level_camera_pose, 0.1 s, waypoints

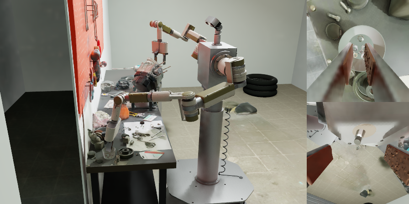R 53 507 2335, 2 100 2, -74 0 68, 84. L -250 809 1452, -22 98 3, 15 0 99, 17. Camera 867, 0 34 94, 100 0 0
R513627834502600502426500568084 L438702613478598503515500599017

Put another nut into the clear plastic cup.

L441687613478597503514500599016
